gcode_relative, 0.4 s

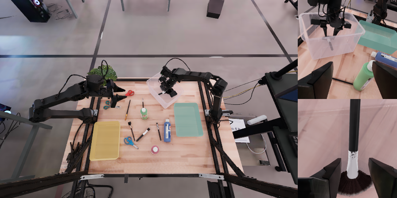R 229 -108 55, -4 30 -95, 85 52 13, 32. L 89 165 275, 17 -86 -48, -94 -29 17, 47. Camera -254 12 925, 43 1 -90, 0 -100 -1

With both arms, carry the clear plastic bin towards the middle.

T1 G91 G1 X-2.4 Y-1.6 Z67.0 A0.0 B0.0 C0.0 S32.3
T2 G91 G1 X73.0 Y-61.5 Z-28.9 A7.1 B12.6 C5.5 S46.0
